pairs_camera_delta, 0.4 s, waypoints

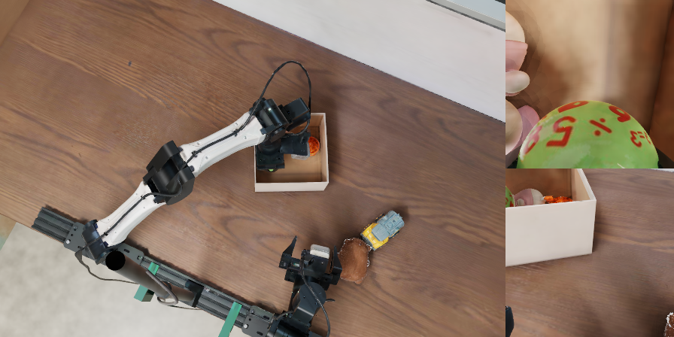R 145 183 1295, 24 -77 59, 97 24 -9, 91. L 46 -23 1410, 6 39 92, 4 92 -39, 55. Camera 1428, 0 -25 -97

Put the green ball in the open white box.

R: rotation rx=+0.1 ry=+0.0 rz=+0.0 | L: position x=+5 y=+10 z=+17 rotation rx=-0.2 ry=-0.4 rz=+1.0 grip=-6
